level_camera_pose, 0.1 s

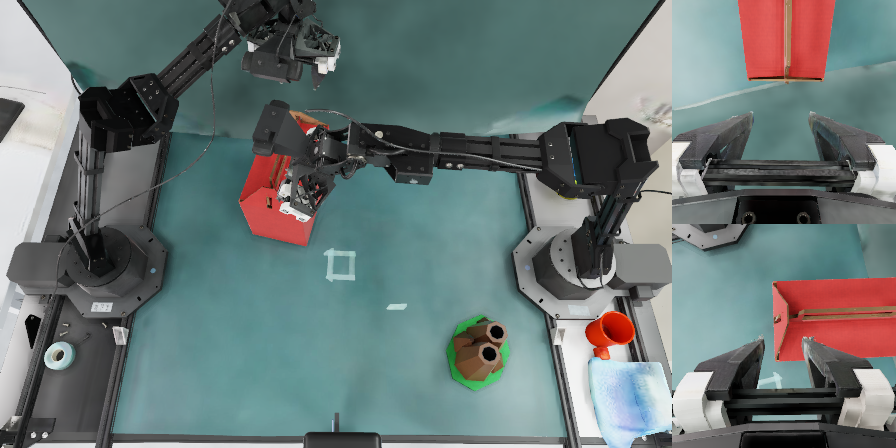R -86 667 381, -55 82 17, 26 -2 96, 38. L -74 634 589, 0 100 0, -97 0 25, 58. Camera 906, -1 91 42, 100 1 0
R478667345445582517526498596038 L481658397500600500403500525058

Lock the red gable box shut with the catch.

R478666343445582516525498597039 L481658398500600500403500525060
